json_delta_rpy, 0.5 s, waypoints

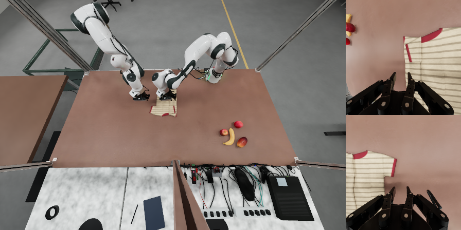R 356 -304 116, -2 2 -100, 1 -100 -2, 38. L 363 -2 131, 2 39 -92, -12 -91 -39, 39. Camera 877 -12 1040, -35 1 -94, 1 100 0

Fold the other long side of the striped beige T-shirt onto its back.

{"right": {"position": {"x": 0.8, "y": 108.1, "z": -44.1}, "rotation": {"roll": -1.8, "pitch": -1.1, "yaw": -1.4}}, "left": {"position": {"x": -1.9, "y": 140.4, "z": 40.6}, "rotation": {"roll": -13.7, "pitch": 3.2, "yaw": -12.9}, "grip": 0.42}}
